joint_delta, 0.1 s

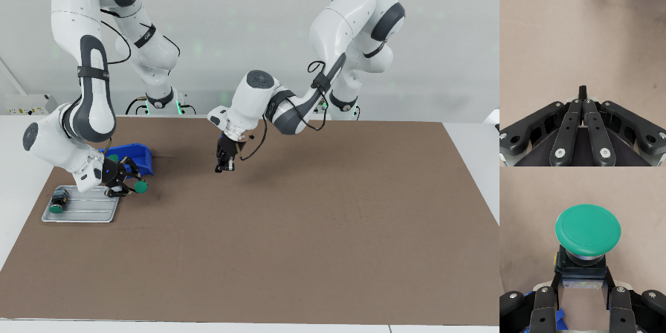R joints -21 11 13 -121 27 117 -86, 516 -390 70, -16 46 -87, 86 -36 -35, 39. L joints -24 24 -31 -101 3 142 29, 499 -112 142, 10 -35 -93, -97 -25 -2, 0. Camera 1034 -24 881, -60 1 -80, 0 100 1

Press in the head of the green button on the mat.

R482487538460644489224462 L452576515592529483469501
